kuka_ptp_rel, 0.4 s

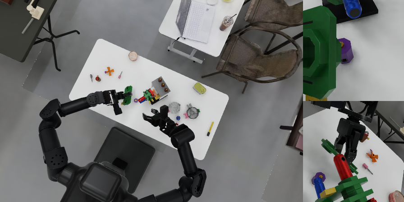R joints -50 -47 54 -103 -91 54 8, 440 -36 238, 13 80 -58, 69 -49 -53, 70. L joints -43 53 -70 -94 -35 -5 -37, 493 165 86, 42 -39 -82, -53 63 -57, 76. Camera 423 -72 1383, 9 4 -100, 45 -89 0

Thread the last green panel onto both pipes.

R: GRIP(69.6)
L: PTP_REL {A1 6.44, A2 2.01, A3 4.61, A4 -7.22, A5 10.89, A6 11.21, A7 2.94}
L: GRIP(65.4)
